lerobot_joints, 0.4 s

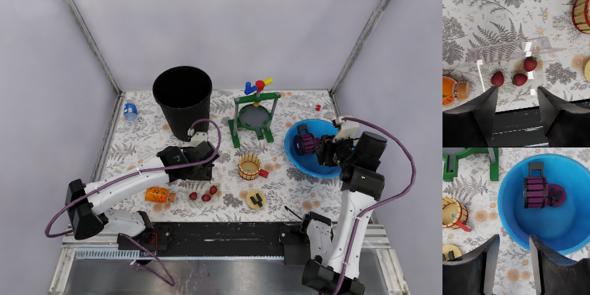R joints -24 44 59 -51 -29 -18, 226 -324 276, 85 15 -51, 17 -98 0, 39. L joints -58 76 67 -58 -23 -48, 186 91 176, 53 -10 -84, -10 -99 6, 50. Camera -177 8 961, 51 1 -86, 1 -100 -1
{"right_j1.pos": -23.6, "right_j2.pos": 43.9, "right_j3.pos": 59.3, "right_j4.pos": -51.1, "right_j5.pos": -28.6, "right_j6.pos": -18.1, "right_grip.pos": 45, "left_j1.pos": -58.3, "left_j2.pos": 75.6, "left_j3.pos": 66.7, "left_j4.pos": -57.7, "left_j5.pos": -23.1, "left_j6.pos": -48.1, "left_grip.pos": 57}

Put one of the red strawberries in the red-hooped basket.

{"right_j1.pos": -23.6, "right_j2.pos": 43.9, "right_j3.pos": 59.3, "right_j4.pos": -51.1, "right_j5.pos": -28.6, "right_j6.pos": -18.1, "right_grip.pos": 46, "left_j1.pos": -62.6, "left_j2.pos": 79.6, "left_j3.pos": 58.5, "left_j4.pos": -58.6, "left_j5.pos": -28.7, "left_j6.pos": -55.7, "left_grip.pos": 57}
